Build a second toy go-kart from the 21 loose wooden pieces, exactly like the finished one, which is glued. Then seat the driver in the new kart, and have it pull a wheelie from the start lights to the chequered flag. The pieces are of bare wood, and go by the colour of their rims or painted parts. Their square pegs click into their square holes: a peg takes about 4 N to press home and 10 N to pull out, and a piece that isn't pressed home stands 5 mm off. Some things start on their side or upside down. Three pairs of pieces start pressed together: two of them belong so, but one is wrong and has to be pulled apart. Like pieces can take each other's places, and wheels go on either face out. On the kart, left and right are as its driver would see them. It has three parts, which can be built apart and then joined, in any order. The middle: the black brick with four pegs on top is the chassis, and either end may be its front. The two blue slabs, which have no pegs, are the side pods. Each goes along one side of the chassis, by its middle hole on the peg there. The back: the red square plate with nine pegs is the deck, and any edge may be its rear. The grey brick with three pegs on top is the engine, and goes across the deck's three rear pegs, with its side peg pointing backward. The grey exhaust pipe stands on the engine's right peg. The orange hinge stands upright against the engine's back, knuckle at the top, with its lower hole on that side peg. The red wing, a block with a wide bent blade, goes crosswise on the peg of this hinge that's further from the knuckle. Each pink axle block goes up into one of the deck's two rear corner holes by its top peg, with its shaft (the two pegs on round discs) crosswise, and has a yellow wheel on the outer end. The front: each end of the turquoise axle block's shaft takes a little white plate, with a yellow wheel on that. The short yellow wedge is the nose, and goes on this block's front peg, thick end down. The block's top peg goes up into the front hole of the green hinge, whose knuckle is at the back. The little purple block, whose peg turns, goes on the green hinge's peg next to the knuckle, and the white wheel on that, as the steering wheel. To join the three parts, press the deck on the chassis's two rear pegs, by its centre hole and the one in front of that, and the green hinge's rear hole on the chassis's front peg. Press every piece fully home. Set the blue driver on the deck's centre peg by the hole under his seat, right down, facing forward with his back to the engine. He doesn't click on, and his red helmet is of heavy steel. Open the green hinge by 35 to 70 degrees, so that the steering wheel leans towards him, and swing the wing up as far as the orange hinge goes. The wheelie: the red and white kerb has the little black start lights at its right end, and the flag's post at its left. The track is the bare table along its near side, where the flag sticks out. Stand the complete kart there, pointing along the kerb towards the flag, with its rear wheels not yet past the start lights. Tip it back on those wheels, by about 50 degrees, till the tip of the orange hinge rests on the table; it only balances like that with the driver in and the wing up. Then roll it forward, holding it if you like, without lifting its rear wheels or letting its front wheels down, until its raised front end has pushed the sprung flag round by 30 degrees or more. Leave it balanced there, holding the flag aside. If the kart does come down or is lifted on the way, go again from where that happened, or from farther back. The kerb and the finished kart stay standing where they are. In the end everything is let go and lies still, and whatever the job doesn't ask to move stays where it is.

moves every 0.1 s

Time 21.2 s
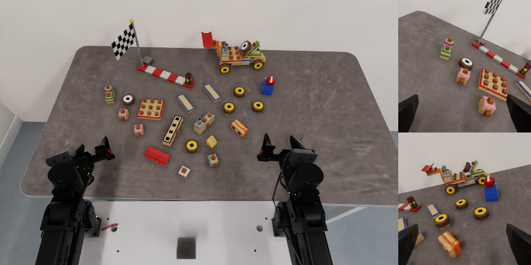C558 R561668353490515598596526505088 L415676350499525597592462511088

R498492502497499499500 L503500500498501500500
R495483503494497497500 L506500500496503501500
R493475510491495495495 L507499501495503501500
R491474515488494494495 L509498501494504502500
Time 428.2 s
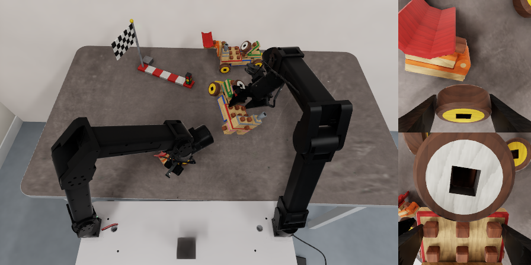C558 R533673384446584501580551531077 L485699347495596529557479579051

L498490498
L499495498
L500498499
L500498499
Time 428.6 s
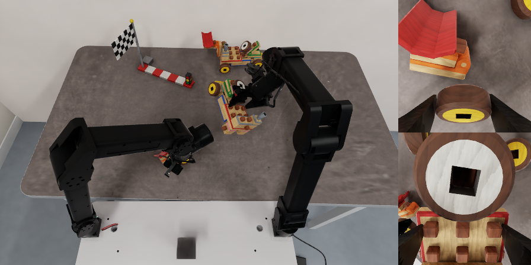C558 R533673384446584501580551531077 L485698346494596529558480579051

L500498499
hold
hold
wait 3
L503501500500501496490
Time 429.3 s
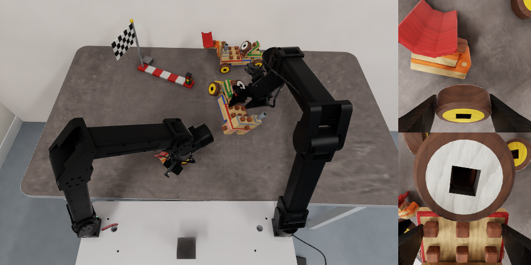C558 R533673384446584501580551531077 L485697346495596529557479579051

L505501499499503493490
L510502499498505488490
L512502499498507485490
L515499499499509482490
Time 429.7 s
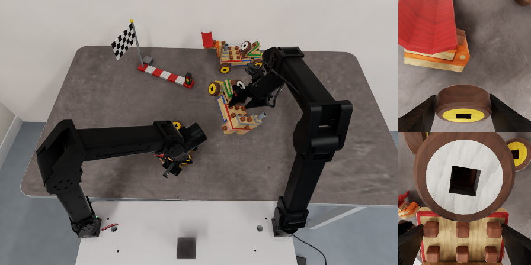C558 R533673384446584501580551531077 L487698345510596527558472577051

L517497498500510481490
L517494499501511481490
L517492499502512481490
L516489499504512481490
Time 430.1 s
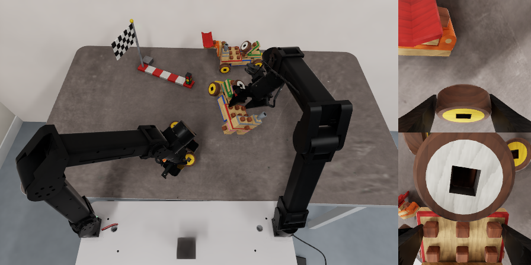C558 R533673384446584501580551531077 L491697344534590525559458569051

L515487498505512481490
R491502497500496500490 L513485497506512481490
R482504494500493499490 L513483497507513481490
R472506489500488499490 L511482497508513482490
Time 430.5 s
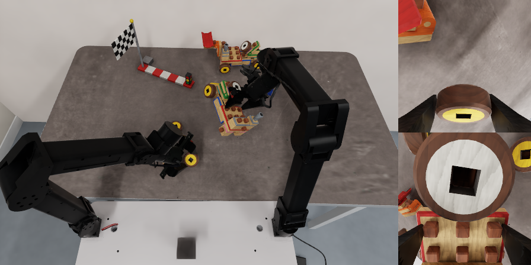C558 R528674382446584497578552536077 L494693342556579524556442559051

R468507487500486499490 L510482497508512483490
R477506489500489499490 L508485498507509487490
R478507487500489499490 L507485497507509488490
R475508485500487498490 L506484497508509488490
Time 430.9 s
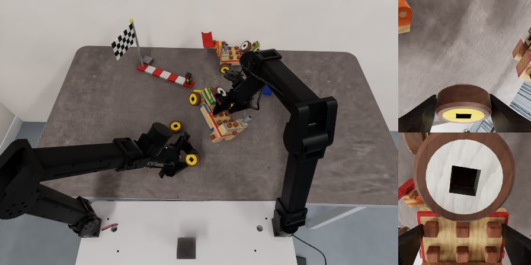C558 R517676377447584489571551548077 L495689341569568523552430549051

R473509484500487498490 L506484496508509488490
R477508484500488498490 L505485497508508489490
R484506487500490498490 L504486497508507490490
R487506488500492498490 L504487498507507491490
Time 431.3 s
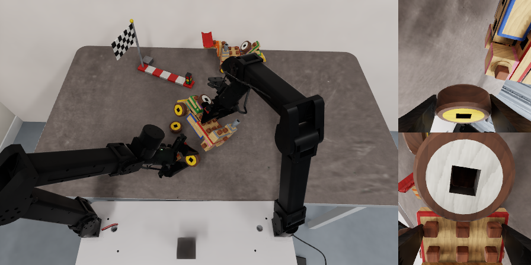C558 R508678372449584481564552557077 L495686340577560523548422540051

R490505490500493498490 L504488498507506493490
R494505493500495498490 L504490499506505494490
R496505494500496497490 L505492500504504495490
R497504494500496497490 L506494502504503496490
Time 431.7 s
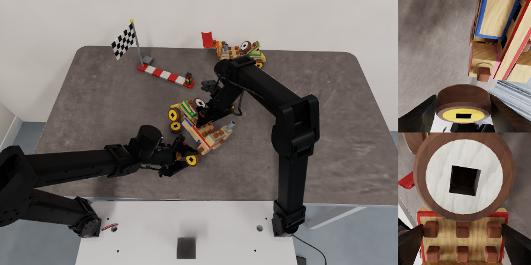C558 R504679369451584478560551562077 L496684339581554522546418535051

R497504494500496498490 L505496503504503496490
R497504494500497498490 L505496503503503496490
R497503494500497498490 L505496502503503496490
R498504494500497498490 L506495502503503497490
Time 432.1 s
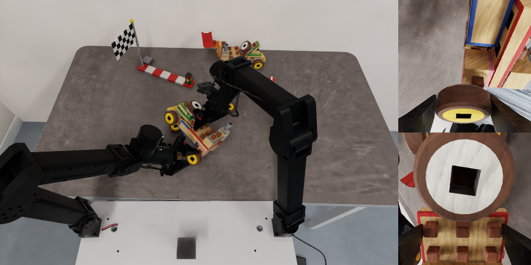C558 R501680367452584476557551564077 L497685340582553521545417533051

R500504496500498498490 L505495502503502497490
R502504498 L504495501503502497490
R503504499 L503494500503502497490
R504504499 L503495500503502498490
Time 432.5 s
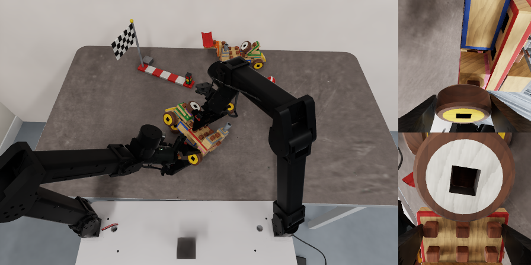C558 R501680366452584476556551565077 L497685341582552521544417533051

R504504498 L503495500502502498490
R503503499 L503495500502502498490
R502501499 L502496500502502498490
L501497500
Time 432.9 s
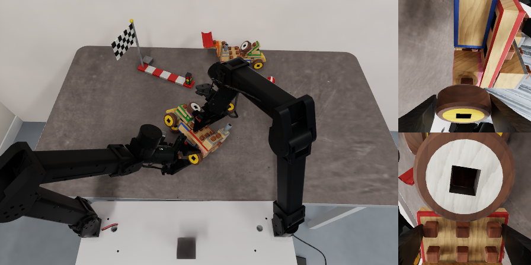C558 R501681366453585475557550565077 L498683341584551521544415530051

hold
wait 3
L501500501
L503501502
L503502503
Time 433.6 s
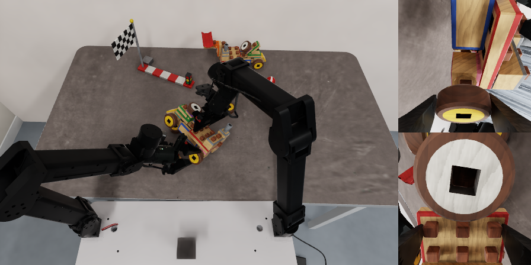C558 R502681366454585475557550565077 L498684341584550521544415530051

L503501502499500500490
L502500502
L502501502
L501502502499499501490
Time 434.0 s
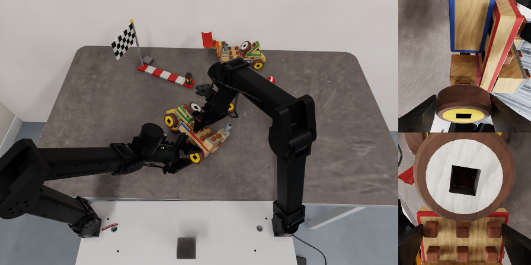C558 R502681366454585475557550565077 L499684342584550520544415530051

L502501502
L502502502
L501503502
L501502502
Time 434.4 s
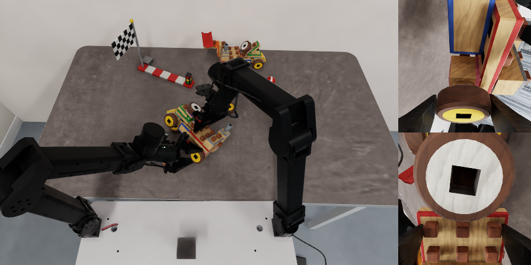C558 R502681366454585475557550565077 L499684342584551520544415530051

L501502501
hold
hold
hold
R498498498499500501490 L500502502501500501490
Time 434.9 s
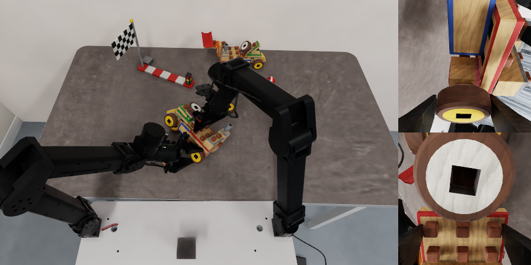C558 R502681366454585475557550565077 L500684342584551520544415530051

R496497496498500502490 L501502504503501501490
R492493490494501504490 L500503506504500501490
R487489485491501507490 L499503510503497501490
R484486481488502509490 L499503512503496502490
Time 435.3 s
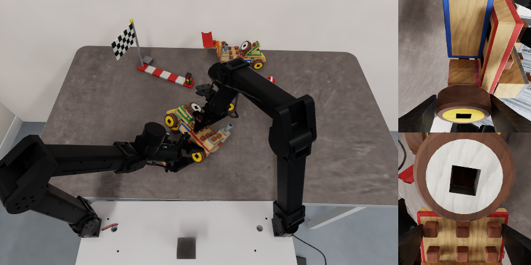C558 R502681366454585475557550565077 L500685343584550520544415528051

R481483478486502511490 L498504514503494502490
R482484479487502510490 L497503514503494502490
R481484479487502510490 L497503514503494502490
R484487483490501509490 L497503511502495502490
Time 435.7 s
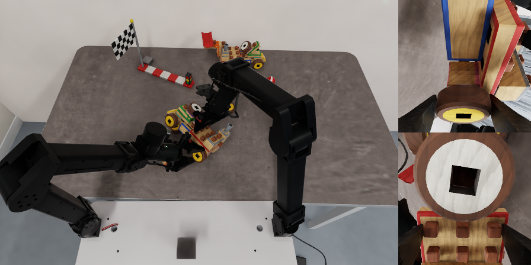C558 R502681366454585475558550565077 L501685343584550520544415528051

R487489487492501507490 L497502508502496502490
R489492491494500506490 L498502506501497501490
R492494494496500505490 L498502504
R493495495497500504490 L498501503501498501490
R494497497498500503490 L498501502
R496498499499499502490 L498501501500499501490
R498499502501499501490 L498501500500500501490
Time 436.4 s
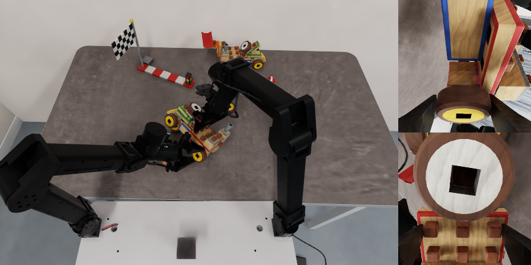C558 R502681366454585475557550565077 L501685343584550520544415528051

R499501503502499500490 L498500498
R501502505 L499500497499501500490
R502502504 L499501497
R502502504
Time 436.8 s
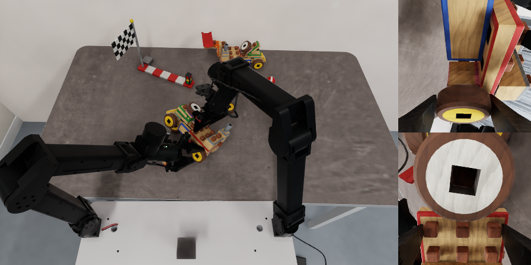C558 R502681366454585475557550565077 L501685343584550520544415528051

R502502504
R502502504 L499501498
R502502504
R502502504
R502502504
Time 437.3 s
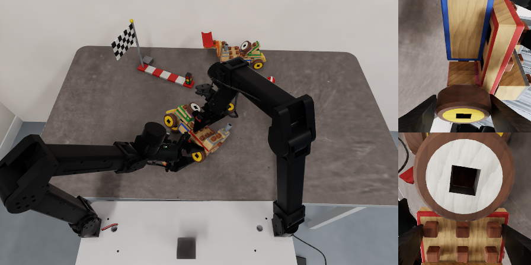C558 R502681366454585474556550565077 L500685343584550521544415528051

R502502503
R503502503
R503502503
R503502503
R503502503
R502502503
R502501502
R502502502
R502502502
R502501502
R502501502
R502501502
R502501502
R502501502
R502501502
R502502502
R502501502 L500500499500501500514
R502501501 L500500499500501500514
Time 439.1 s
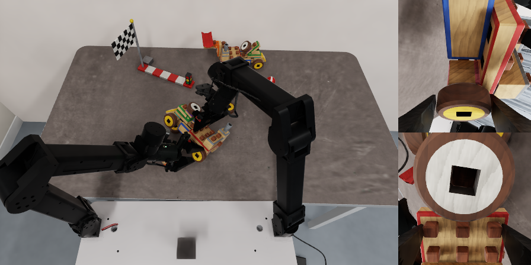C558 R503682368457587477558546567077 L500685342584550518545415529057

L500500499500500500511
R488494489495501506490 L501497510504496500500
R482492484493500508490 L501496511504496500500
R486492487494500508490 L501496508503497500500
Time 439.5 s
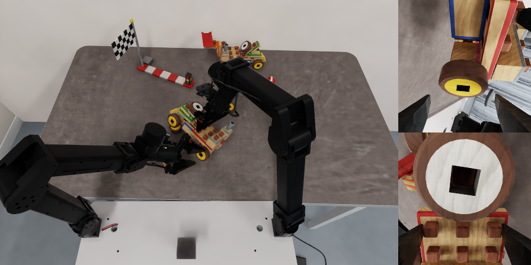C558 R504683368459589479558544568077 L500685342584551518545415528064

R491493492496501506490 L501498504
R503495490497503504490 L491494501
R512498486497504503490 L482489499
R523499485498506502490 L487488506495497500500
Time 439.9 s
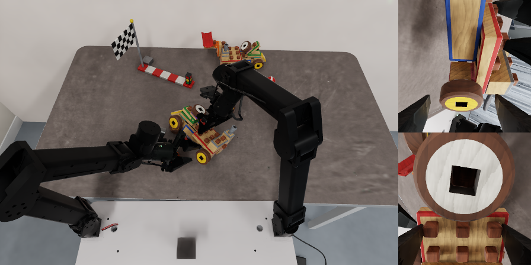C558 R507682364455586477559548564077 L497682343584550521544415528064

R529499487499508502490 L495491511490495500500
R523498491500506502490 L499494510490495500500
R523495499500507502490 L503497512489493500505
R527493504500508502490 L508497516487492500505
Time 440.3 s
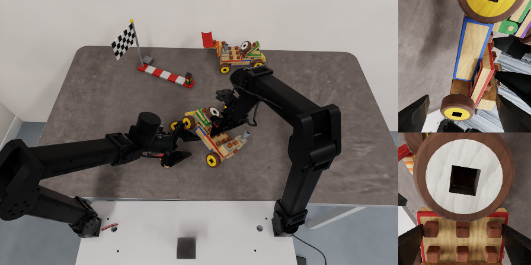C558 R518681361452586481566549557077 L497679349583552522541418540067

R531492505499509502490 L508497518487491500500
R532491505499508501490 L508498519487491500500
R531490505499507501490 L508500520486490500500
R529489506500507501490 L508500519487490500500
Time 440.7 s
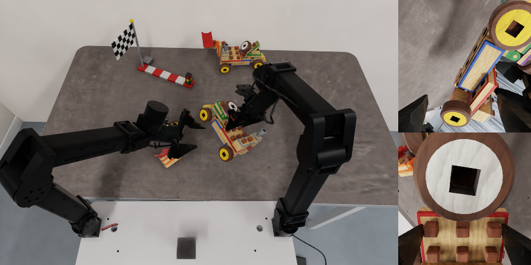C558 R529678364450586486572549549077 L501677355581554523535424554068

R530487507501507502490 L509501519487490500500
R531487508501508502490 L509502520486490500500
R530487507500507501490 L508503519487490500500
R529487507500507501490 L508504519487490500500
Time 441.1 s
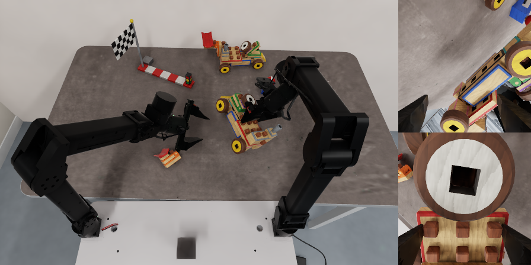C558 R543673369449586494578549540077 L506677364579556524526433570068

R531488507500508501490 L509505520486489500500
R531490506499508502490 L508505519487489500500
R529492512499509502490 L508507519487489500500
R527494518499509502490 L508508520486489500500
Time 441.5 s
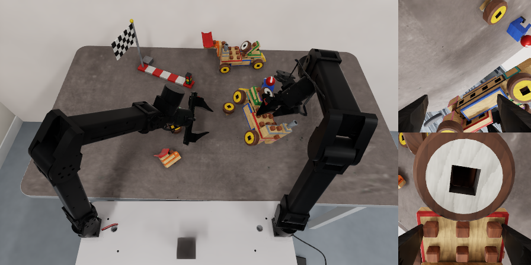C558 R556669374449586500582549530077 L510677372577559526516444581068

R523496519500509502490 L507508519487490500500
R509502524500507502490 L507510520486489500500
R498508530499505502490 L509511522485487500500
R493508526500504502490 L506511517487489500500
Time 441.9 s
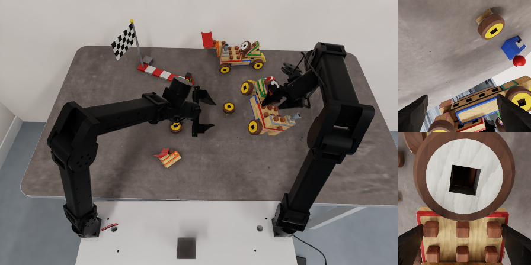C558 R560671383449586504584549523077 L514680380574562527504456590068

R492507522501503502490 L507513518486488500500
R492506521500503502490 L509515523484486500500
R494505515 L509519526483484500500
R496502507 L508521525482484499500
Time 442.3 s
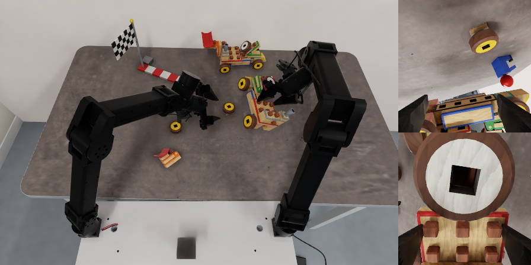C558 R559674389449586506585549520077 L518684390571565528488471595068

R497498502 L507523524482483499500
R497498501 L507523523482483499500
R497499501 L503517513487489500500
R498499501 L502517510489490500500
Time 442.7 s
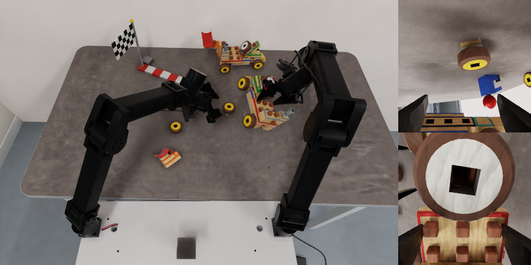C558 R558674389448585506584550520077 L521689397568568529473486595068

L503517511489490500500
L503519511489490500500
L500517507491493501500
L501515504493495501500
